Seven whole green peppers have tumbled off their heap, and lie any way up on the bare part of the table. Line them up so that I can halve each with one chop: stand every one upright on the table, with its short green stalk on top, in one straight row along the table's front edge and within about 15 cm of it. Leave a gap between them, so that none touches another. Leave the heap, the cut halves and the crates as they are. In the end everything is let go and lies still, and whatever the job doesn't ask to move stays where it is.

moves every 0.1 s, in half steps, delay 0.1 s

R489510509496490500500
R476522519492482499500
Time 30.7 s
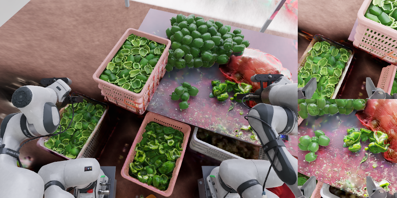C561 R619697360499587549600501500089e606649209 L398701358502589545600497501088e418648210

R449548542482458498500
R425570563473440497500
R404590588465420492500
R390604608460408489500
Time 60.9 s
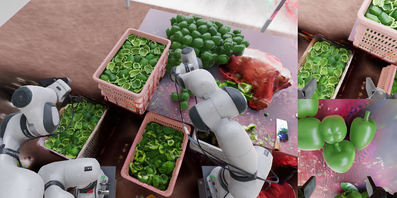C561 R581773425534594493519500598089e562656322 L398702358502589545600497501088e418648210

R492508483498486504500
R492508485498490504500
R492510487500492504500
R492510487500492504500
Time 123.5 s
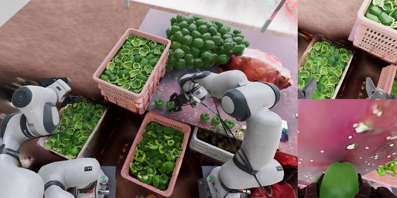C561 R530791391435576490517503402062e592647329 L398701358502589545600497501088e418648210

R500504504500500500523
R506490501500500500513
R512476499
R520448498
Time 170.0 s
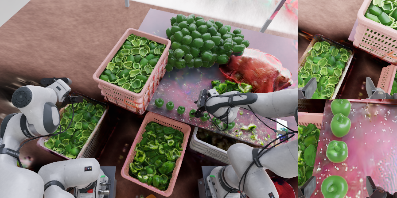C561 R571776381449583521533497594089e644640304 L398701358502589545600497501088e418648210

R562428499490462481500
R573422518491446479500
R583408537493434477500
R588398548495428476500
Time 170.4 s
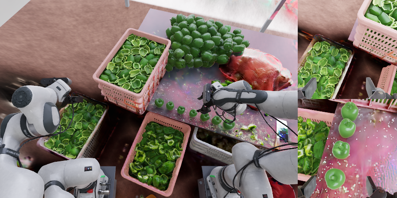C561 R578763383450586507511498599089e640633293 L398701358502589545600497501088e418648210

R587390554497424476500
R587386556499422476500
R581394551499426478500
R574402548500432480500
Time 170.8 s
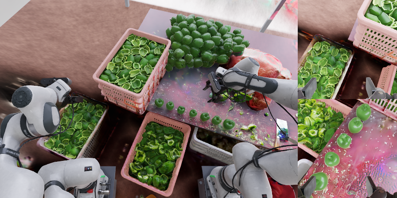C561 R590747392458590491473497596089e639632293 L398701358502589545600497501088e418648210

R557422536500448484500
R543440525499460488500
R529464511497474492500
R522480501498484496500
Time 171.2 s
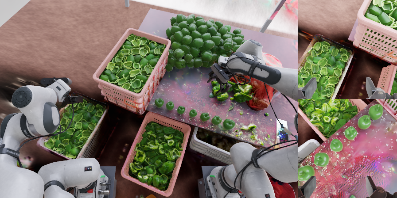C561 R595737398467593484453498588089e638633297 L398701358502589545600497501088e418648210

R518492496496490498500
R515496492496494498500
R513496490496496498500
R513494490
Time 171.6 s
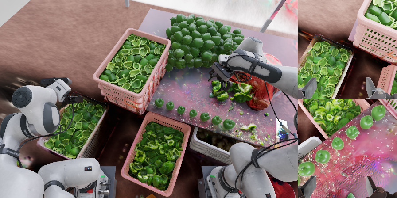C561 R596737399467593483450498587089e638634298 L398701358502589545600497501088e418648210

R511494493
R508496497
R506498497
R504500498
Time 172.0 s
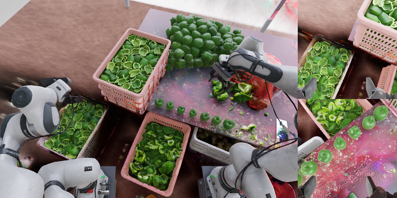C561 R597736398468593481449500586089e638634298 L398701358502589545600497501088e418648210

hold
hold
hold
hold
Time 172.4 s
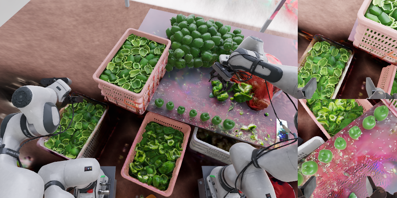C561 R597736398468593481449500586089e638634298 L398701358502589545600497501088e418648210

hold
hold
hold
hold
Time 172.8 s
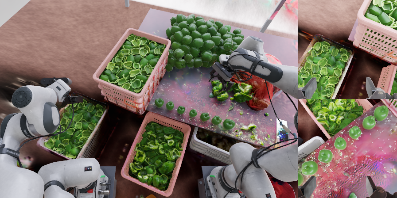C561 R597736398468593481449500586089e638634298 L398701358502589545600497501088e418648210

hold
hold
hold
hold
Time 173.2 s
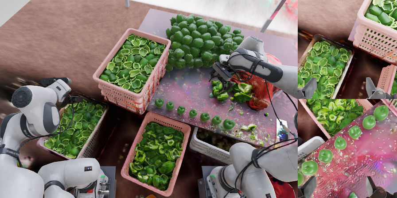C561 R597736398468593481449500586089e638634298 L398701358502589545600497501088e418648210

done
